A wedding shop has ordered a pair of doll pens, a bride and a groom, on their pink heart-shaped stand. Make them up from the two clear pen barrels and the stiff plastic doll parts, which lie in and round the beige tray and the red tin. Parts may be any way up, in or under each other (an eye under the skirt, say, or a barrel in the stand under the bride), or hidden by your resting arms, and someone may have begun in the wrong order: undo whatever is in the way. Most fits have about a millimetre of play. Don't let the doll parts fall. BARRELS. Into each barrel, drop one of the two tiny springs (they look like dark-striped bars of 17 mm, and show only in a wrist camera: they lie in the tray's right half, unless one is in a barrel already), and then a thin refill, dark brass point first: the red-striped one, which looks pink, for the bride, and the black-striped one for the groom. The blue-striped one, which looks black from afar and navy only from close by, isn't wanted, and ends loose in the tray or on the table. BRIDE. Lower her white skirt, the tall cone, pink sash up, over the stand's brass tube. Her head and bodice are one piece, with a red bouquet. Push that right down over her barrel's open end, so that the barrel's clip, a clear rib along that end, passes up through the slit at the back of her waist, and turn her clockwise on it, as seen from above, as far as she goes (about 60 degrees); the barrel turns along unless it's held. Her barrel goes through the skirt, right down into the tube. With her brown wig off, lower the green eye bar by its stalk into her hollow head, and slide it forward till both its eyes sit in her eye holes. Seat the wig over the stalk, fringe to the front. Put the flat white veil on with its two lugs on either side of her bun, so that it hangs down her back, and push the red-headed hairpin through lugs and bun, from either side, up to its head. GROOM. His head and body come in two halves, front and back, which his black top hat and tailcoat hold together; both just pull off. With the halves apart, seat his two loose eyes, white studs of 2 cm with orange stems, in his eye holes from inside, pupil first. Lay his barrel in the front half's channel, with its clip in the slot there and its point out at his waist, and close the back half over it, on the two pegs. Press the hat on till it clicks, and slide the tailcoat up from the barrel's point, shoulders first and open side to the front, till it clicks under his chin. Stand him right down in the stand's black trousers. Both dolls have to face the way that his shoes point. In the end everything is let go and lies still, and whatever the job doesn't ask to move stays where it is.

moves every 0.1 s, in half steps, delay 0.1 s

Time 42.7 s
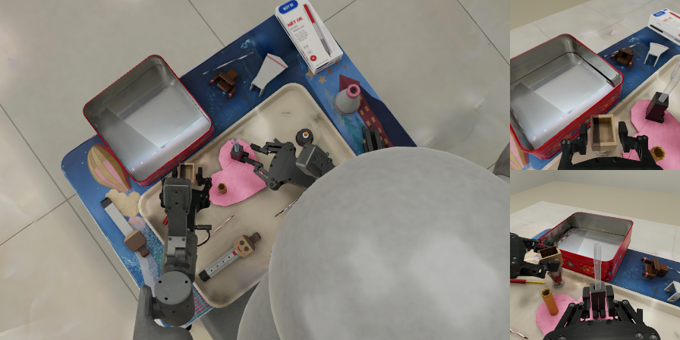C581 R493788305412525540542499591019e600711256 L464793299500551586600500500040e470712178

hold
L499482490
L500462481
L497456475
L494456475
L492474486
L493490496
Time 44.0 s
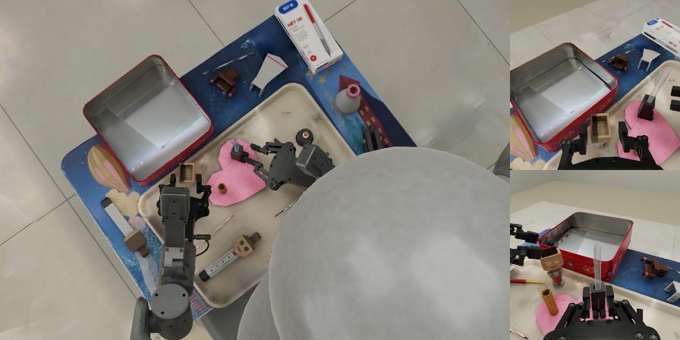C581 R493788305412525540542499591019e601711256 L464784295500550586600500500040e468708170

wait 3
R505504508499498487492 L526500485503508499500
R511508516496496476492 L552500469508516498500
R510502518497496479495 L559504466507516497500
R509502520498496477500 L555522466509518496500
R511506521496494472500 L559532466514524497500
R508502517498496480500 L541532472506518499500
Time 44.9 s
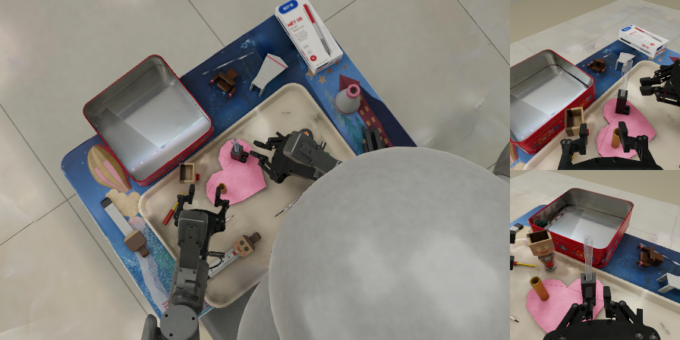C581 R496791309418544536537494593013e605709257 L475785288511542590599500487040e468706169

R508500517498496480500 L528544485508514498500
R510508518495496473500 L525560490514518497500
R506500520497496479500 L521560489508516498500
R507500523498496477500 L508530498502508501500
R511506528497494467500 L507508500
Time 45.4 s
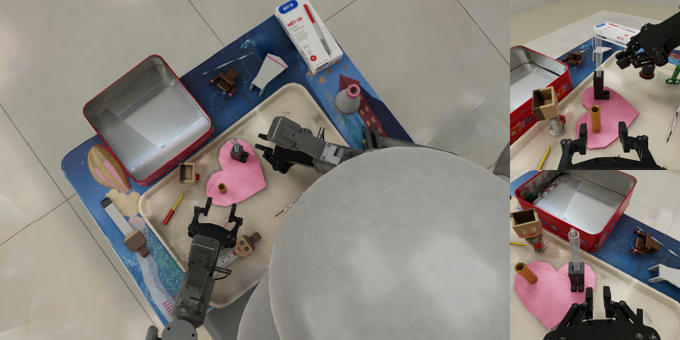C581 R499793312428562531532490594013e608709261 L480796284523534591597500475040e468711176

R509502531495492466500 L507502500
R506498532496492469500 L509500501
R507502530494490468500 L507500500
R505502529492490467500 L507500500
R505500534494490468500 L506500501
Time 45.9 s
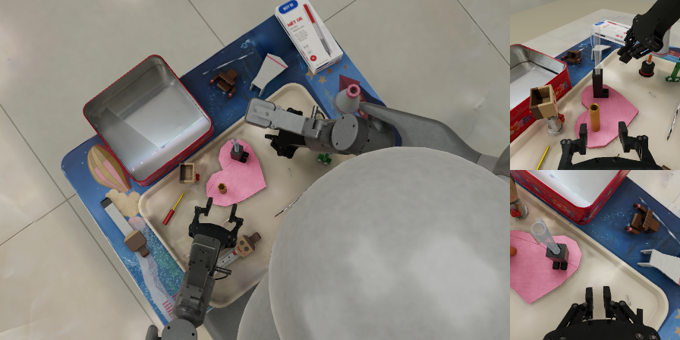C581 R504796318450584521521488597013e604711271 L481797284524535591597501475040e468711176

R506500532491488469500 L504500500
R509504531491488469500
R508504536491488469500
R501502524496494481500
R500498526498494485500
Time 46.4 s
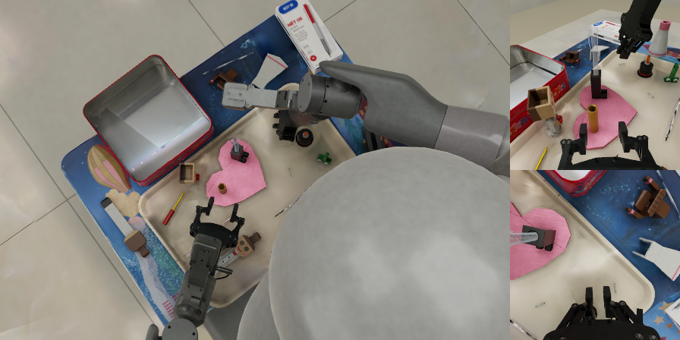C581 R507797324475596509508492599013e596713290 L481797284524535591597500474040e468711176

R508506514494492480500
R506502525496494481500
R501498517497496489500
R500500514499496490500
R505502510497496486500e475496522
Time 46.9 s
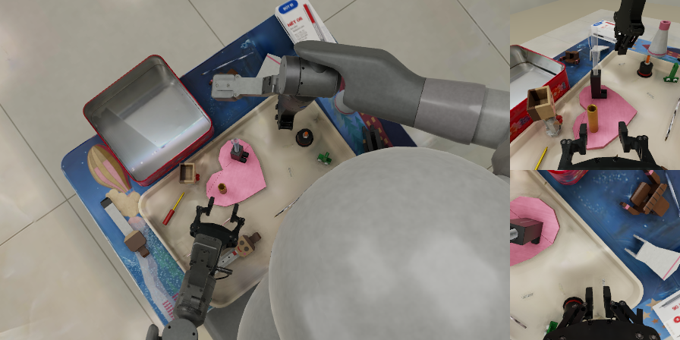C581 R508798327488599504503496600013e589712300 L481797284524535591597500474040e468711176

R503500514497496486500e471498520
R498502511496496488500
R499502509496496488500
R497500505497500493500
R494498501
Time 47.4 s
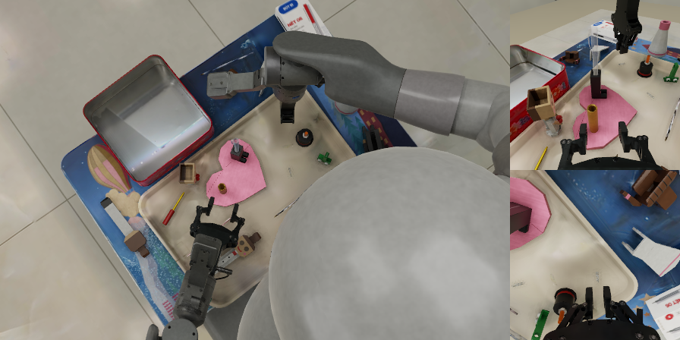C581 R510799330500600501498499600013e583712303 L481797284524535591597500474040e468711176

hold
hold
hold
R498514499
R497524498
R498526496
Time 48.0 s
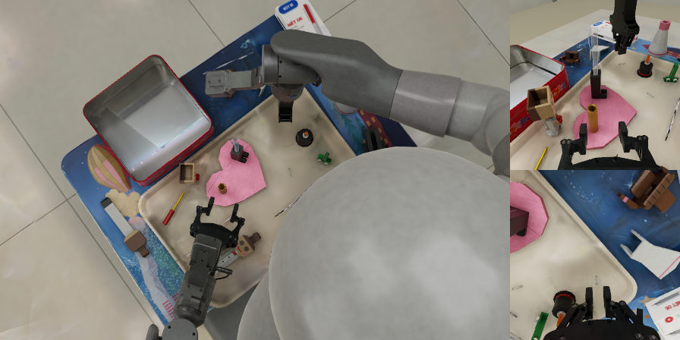C581 R510801330500600501499499600013e581713302 L481797284524535591597500474040e468711176

R498514499
R498512499
R497514501e489510479
R497516498e489510476
R497516493
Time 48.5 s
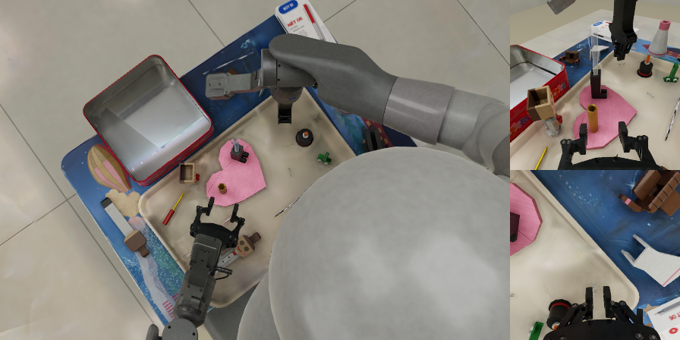C581 R510805331501600501498499600013e579714299 L481797284524535591597500474040e468711176

R498514499
R500512500
R498506499
hold
hold
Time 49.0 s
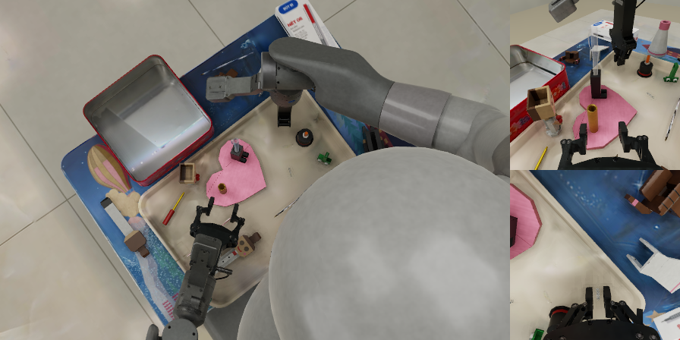C581 R510808330501600501499499600013e577715297 L481797284524535591597500474040e468711176

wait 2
R497506501
R498512499
R498510499
R500508500
R500506500
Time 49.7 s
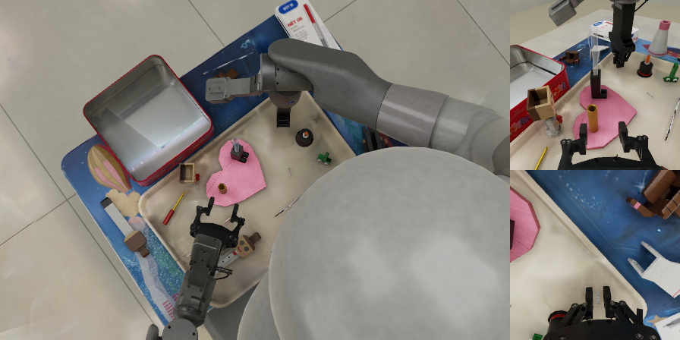C581 R509809330500600501499499600013e576715297 L481797284524535591597500474040e468711176

R500504500
R498504499e492506483
Re493506484
R500504493
hold
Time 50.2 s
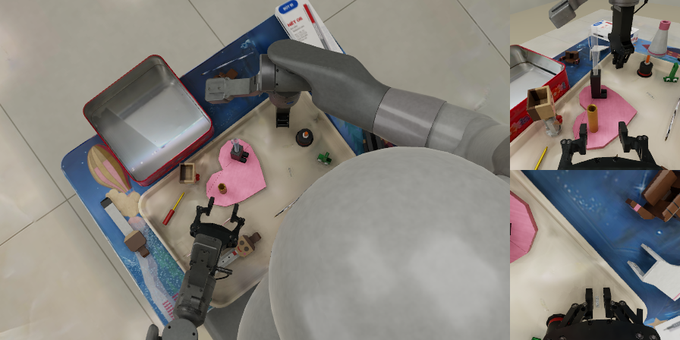C581 R509810330500600501499499600013e575716295 L481797284524535591597500474040e468711176

hold
hold
hold
hold
hold
hold
R501502498
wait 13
R502504497
R502504497
R502504497498498499495
R502504497498498499495
R500504496e497504489
R500502496e497504489
R500502496499502502496
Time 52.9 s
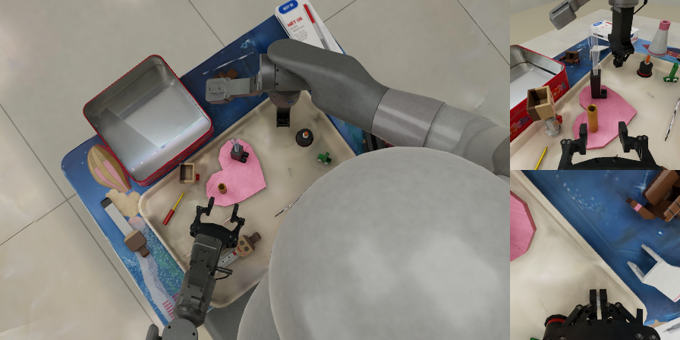C581 R509811331501600501498499600003e575716294 L481797284524535591597500474040e468711176

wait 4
R501500498500500500508
hold
hold
hold
R498472499500498504500
R497444498500498507500
R489446503501498522500
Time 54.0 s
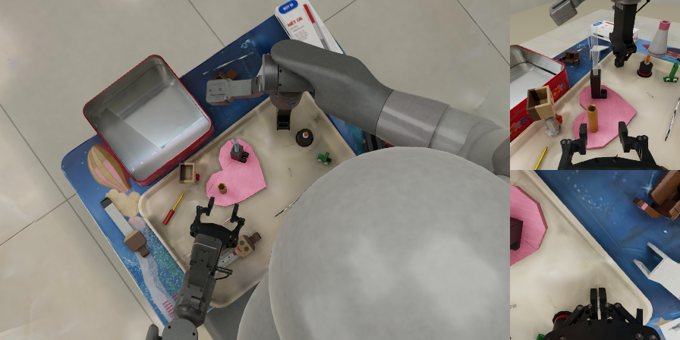C581 R509808329498600499498501600002e577716292 L481797284524535591597500474040e468711176

R482460496499498535500
R486468492498498537500
R486468492498498537500
R484468495498498537500
R487468494497498536500
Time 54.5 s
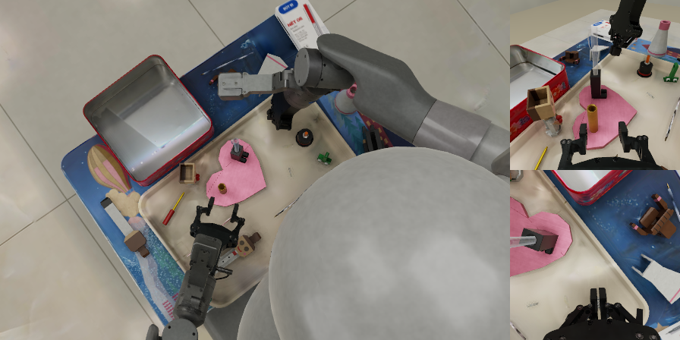C581 R503798325467594496495503600002e589716285 L481797284524535591597500474040e468711176

R487468494497500536500
R487468494498500537500e522496457
R485468493498498537500
R484468492498498537500
R484470495498500537500
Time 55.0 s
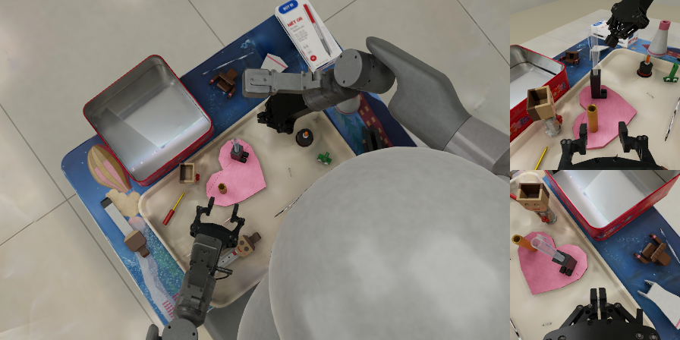C581 R498789322437577491491504599002e596715275 L481797284524535591597500474040e468711176

R486470492497500536500
R486470492497500536500
R484470492498500537500
R484472492498500537500
R485470490498500537500
